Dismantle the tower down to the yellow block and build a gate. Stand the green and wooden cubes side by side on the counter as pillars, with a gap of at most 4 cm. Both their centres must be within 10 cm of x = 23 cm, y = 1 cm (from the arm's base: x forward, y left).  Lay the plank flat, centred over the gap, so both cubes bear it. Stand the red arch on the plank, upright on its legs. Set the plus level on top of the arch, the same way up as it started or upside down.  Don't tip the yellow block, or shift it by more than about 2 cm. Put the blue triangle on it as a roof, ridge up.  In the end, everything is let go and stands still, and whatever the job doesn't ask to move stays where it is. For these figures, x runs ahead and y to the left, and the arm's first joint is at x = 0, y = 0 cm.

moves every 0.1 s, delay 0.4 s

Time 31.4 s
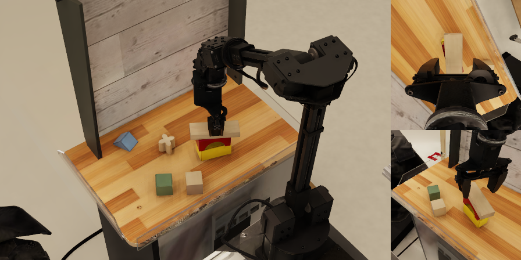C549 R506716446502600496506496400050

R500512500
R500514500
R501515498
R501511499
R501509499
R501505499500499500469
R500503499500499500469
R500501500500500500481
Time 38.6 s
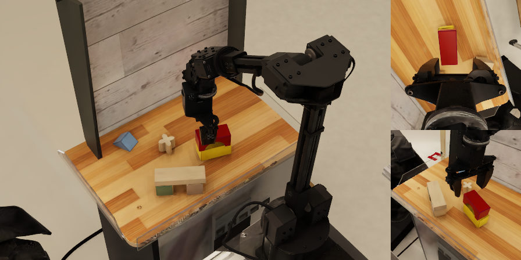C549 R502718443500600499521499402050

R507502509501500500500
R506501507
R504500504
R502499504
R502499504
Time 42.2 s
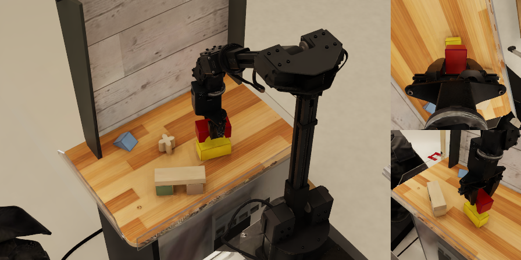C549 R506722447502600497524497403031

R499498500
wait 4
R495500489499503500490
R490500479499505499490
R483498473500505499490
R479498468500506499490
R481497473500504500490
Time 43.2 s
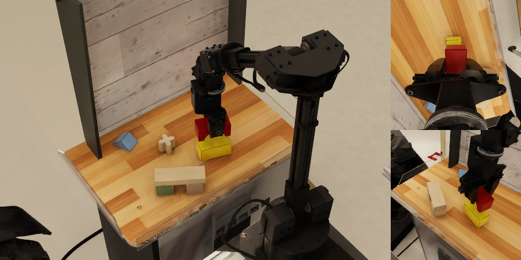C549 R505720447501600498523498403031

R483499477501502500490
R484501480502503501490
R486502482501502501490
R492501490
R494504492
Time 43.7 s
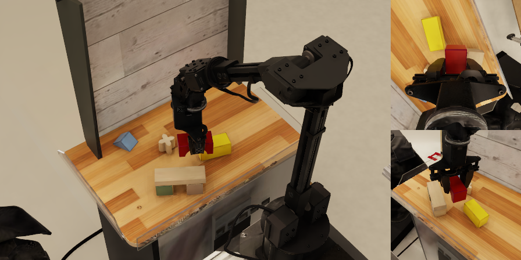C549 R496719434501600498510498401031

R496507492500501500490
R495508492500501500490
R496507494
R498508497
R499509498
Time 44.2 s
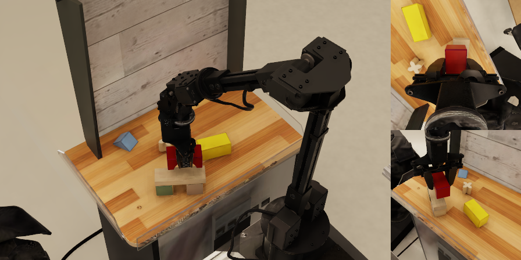C549 R492720428502600497508497400031

R500509499
R500509499
R501509499
R501508499500501499514
R501506500500501499513
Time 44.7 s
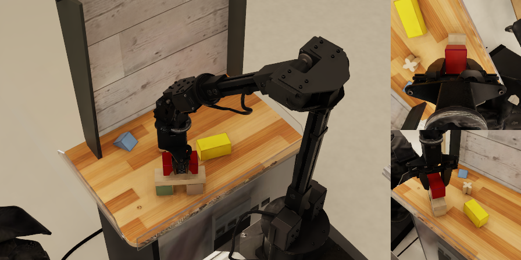C549 R491722427501600498508498400031

R500505500499500499509
R500504500
R501504500
R501504500
R500503500
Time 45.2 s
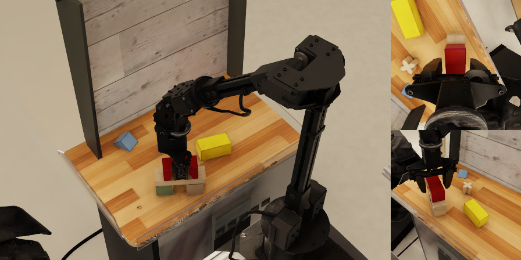C549 R491723427501600498507498400042

hold
hold
hold
hold
R500488502501501500500
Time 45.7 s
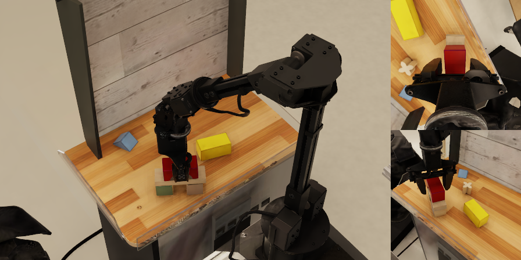C549 R491724427502600497507497400042

R500476504501503501500
R498476514500507500500
R495479523501512500500
R493490530500516500500
R493498534500518499500
R494507535499518499500
R494510532500516500500
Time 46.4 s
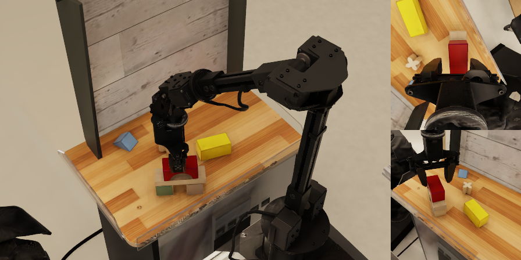C549 R489717430501600498500498400042

R498508521500511500500
R499510515500509499500
R499512514500509499500
R499514513500508500500
R500511511500506500500
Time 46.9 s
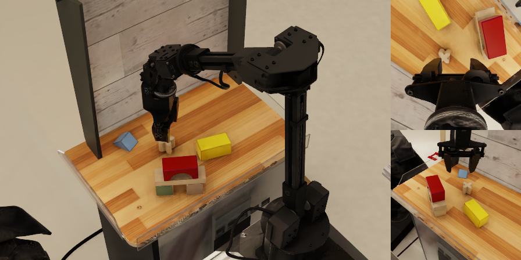C549 R485718445500600498475498403042

R502509506499505499500
R502509503499503499500
R502508502
R503508502500502500500
R503507502
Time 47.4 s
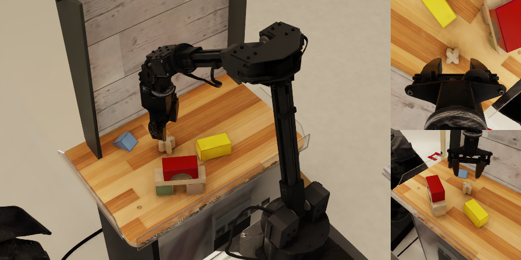C549 R484723449500600498464498407042

R503507502500503500500
R503506501
R502503501
R502501501
R503501501
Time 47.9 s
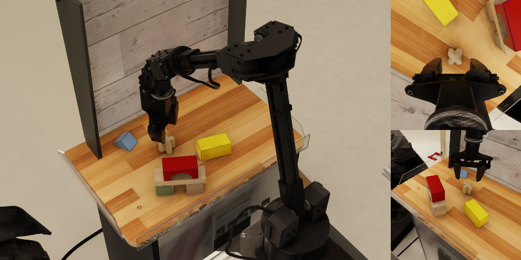C549 R483726450500600498463498407042

R503501501
R502500501
hold
hold
hold
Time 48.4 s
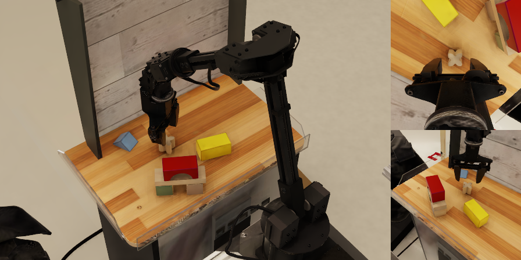C549 R483727450500600498462498407042

R500508499
R499516498499501501500
R499518498
R500517498
R499513499
R499510499
R499505499499501500472
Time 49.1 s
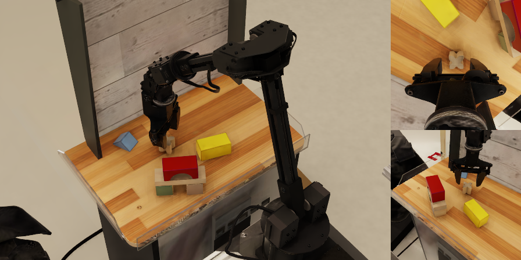C549 R484732451500600498461498408042

R499502499499500500472
R499500499499500500483
R499499500500500500491
R499500499500500500491
R500500499499501500491
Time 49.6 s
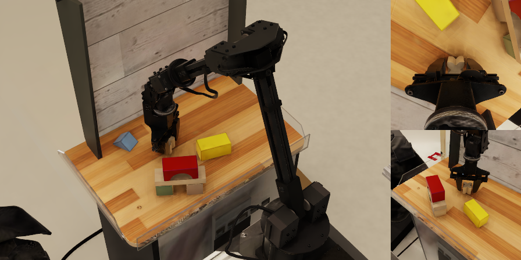C549 R484736450500600498461498408028

R498492501500500501490
R497485502
R498476502
R498470501
R497469503
R498474502
R498484501
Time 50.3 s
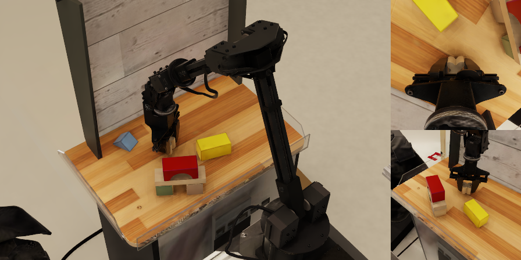C549 R484734450501600496460496408025

R498491501
R499494501
R499494501
R499495500
R499496500
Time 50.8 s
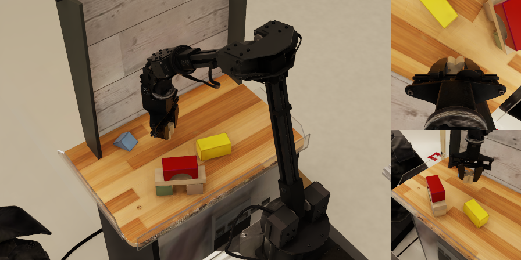C549 R484726450500600497460497408025

R500498500
hold
hold
hold
R501491492499502500490
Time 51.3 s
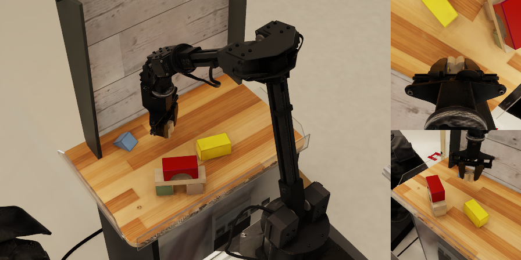C549 R484725451500600497460497408025

R503483484499503499490
R505480476500507500490
R508482469501509500490
R507484468501508500490
R507487469501507500490
R507491472500507500490
R506493476500506500490
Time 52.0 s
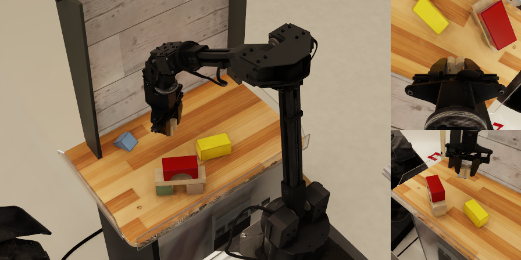C549 R486719445500600497452497412025

R503495484500503500490
R502499486501502500490
R502502486501503501490
R502503487
R501504492
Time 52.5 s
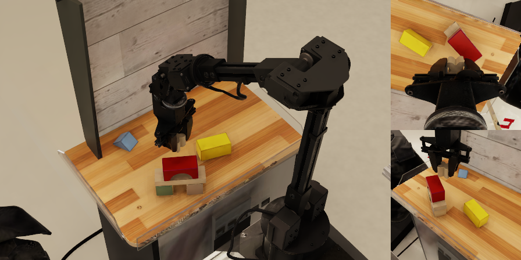C549 R489713432499600498440497420025

R500507496500500500490
R500509498
R500508498
R499508498
R499508499
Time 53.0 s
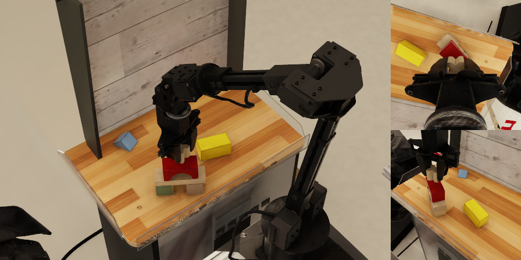C549 R491714427500600497437497422025

R499507499500500499514
R500507498499500499514
R500505499500500499510
R500504499
R500504499
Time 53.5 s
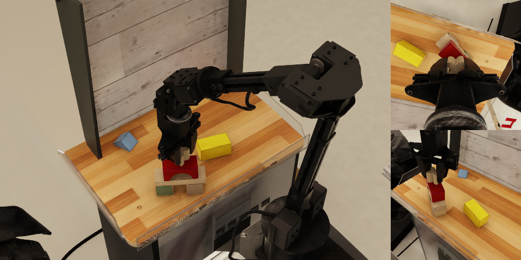C549 R491716427499600498437497423027

R499504499
R500503500
hold
hold
hold
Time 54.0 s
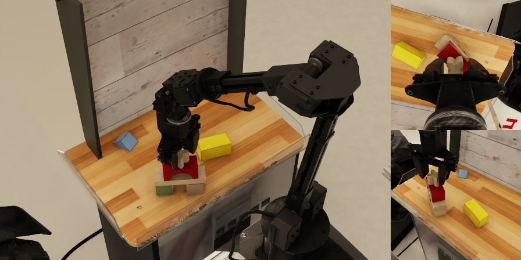C549 R490716427499600498436497423037

hold
R500488502
R500477504500502501500
R497478512501500502500
R493482521502497503500
R488492528503496503508
R485501533503497505508
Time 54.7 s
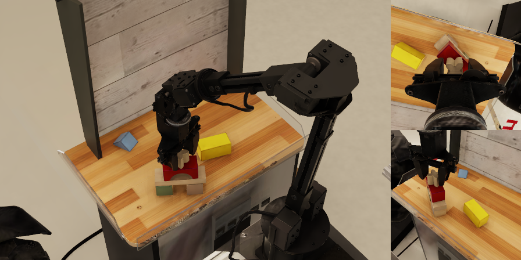C549 R491716427500600497436497423037

R488507528502498504500
R486510527502499504506
R481512527502497504506
R481512525502497504500
R479515520502497504500
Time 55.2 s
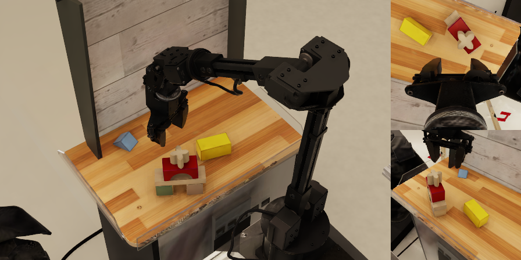C549 R485711438494600501442498419044

R474516517503496504500
R474516515502495504500
R479517512501496503500
R482515508501497503500
R485513506501498502500
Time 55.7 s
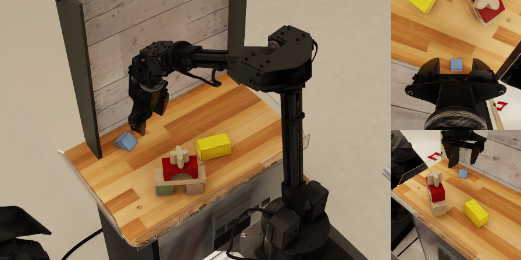C549 R475716448487599506446498416049

R488510505501498502500
R491507503
R494506502
R495506502
R495506502501499501500
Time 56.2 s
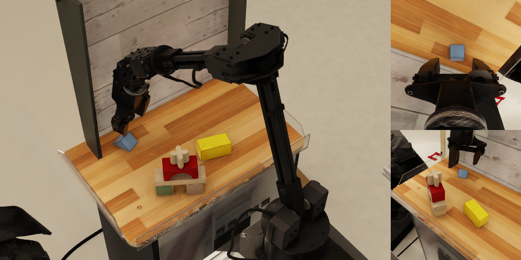C549 R466724454481598508450498413049

R495506501
R496506501
R496506501
R497503501
R498500501
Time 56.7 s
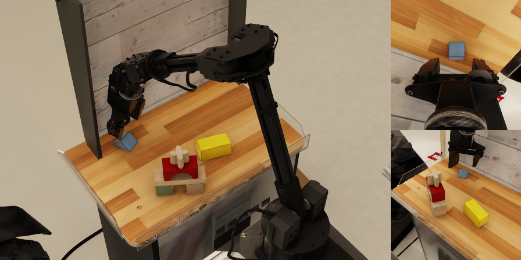C549 R465727454481598509451498413049

hold
R498498500
R498498501
hold
hold
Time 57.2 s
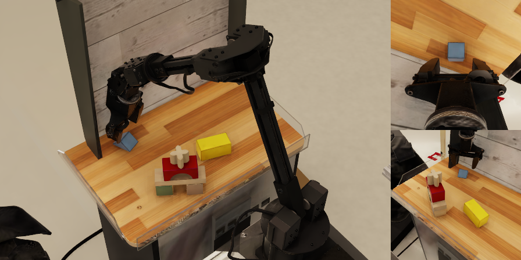C549 R464729455481598508451498413049

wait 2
R501508498
R503517497499499499500
R503520497
R503520497
R502515498
R502511498
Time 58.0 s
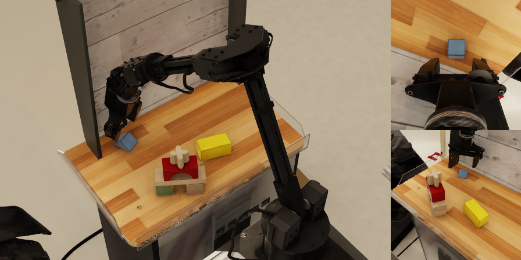C549 R463730455479597510452498412049

R502506498500500499470
R502503499500500499470
R501501499500500500482
R501501499500500500491
R501502499500500499491
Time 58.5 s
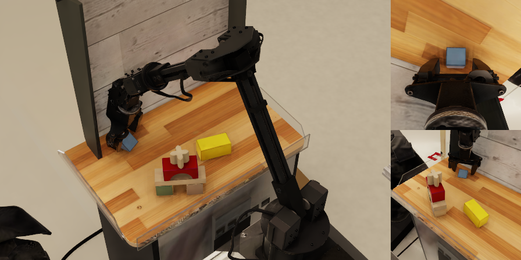C549 R463736455480598509452498412044

R502502499500500499491
R501494501
R499485502
R499476502
R500471501
R499469503
R499473503
R500483502
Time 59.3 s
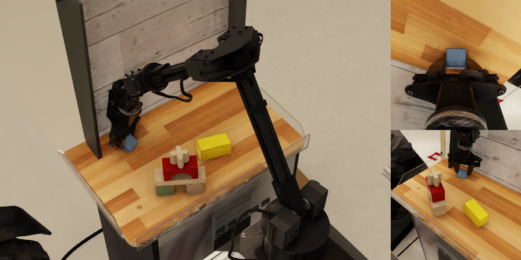C549 R464735454481598506452497412030

R500490502
R500494502
R501495502
R501494502
R500496501
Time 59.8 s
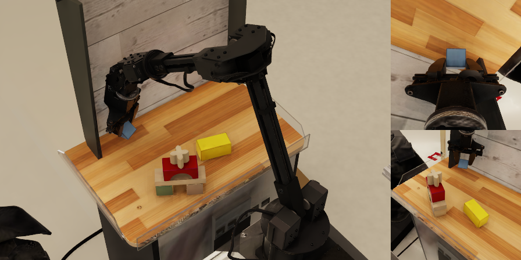C549 R463727454480598508453497412030

R500498501
hold
hold
hold
hold
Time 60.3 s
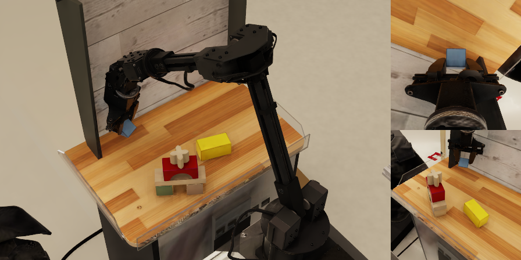C549 R463726455480598508452498412030

R512500499500496501490
R524500498500491502490
R532498496500487502490
R537497498500486501490
R537496498500485501490
R535497496499485501490
R534497496499486501490
R533497496499485502490
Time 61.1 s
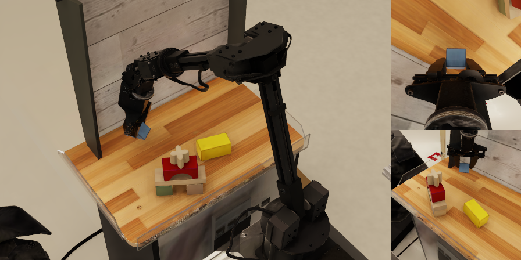C549 R474725452480598503474497404030

R534497496499485501490
R535498496499486501490
R533500496499487501490
R530501496499490501490
R524501497499494501490
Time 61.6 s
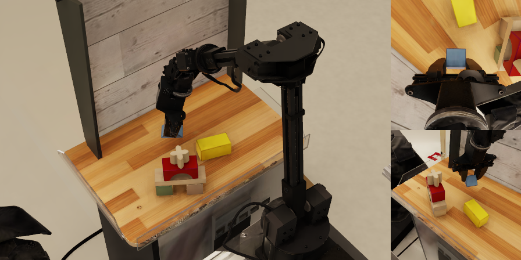C549 R488724450479598498504498400030

R518505498499496501490
R514507499499497501490
R511508498499498501490
R509507499
R505508498499501500490
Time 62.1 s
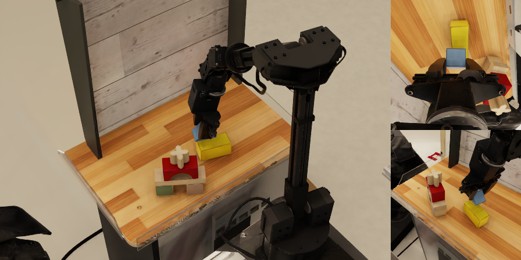C549 R501724448480598493527498404030

R503510499
R502509499
R502510499
R501510499
R501508499499501501515
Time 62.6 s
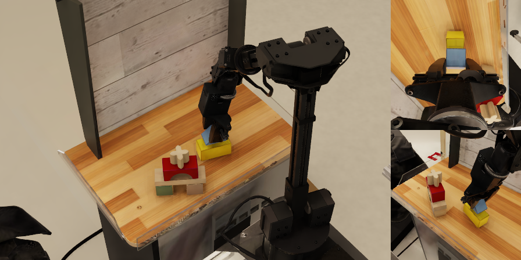C549 R505725447480598491531498405030

R501506499499501501515
R502505499499501500511
R501505500
R501505499
R501504499
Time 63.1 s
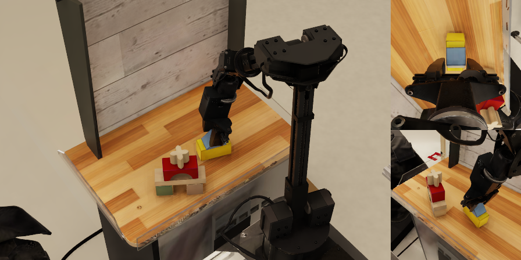C549 R505727447480598491532498405042

R501503500
R501502500
hold
hold
hold
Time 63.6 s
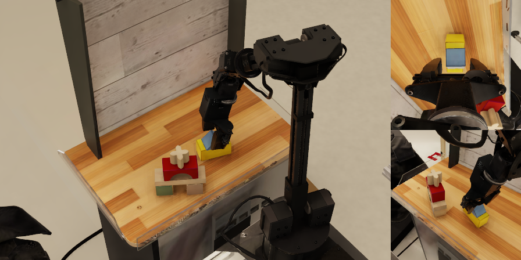C549 R506728447480598491531497405043

R500490501501500500509
R501481502501501500509
R501468502501500499505
R501456502
R499457503503499500500
R497465501503498500500
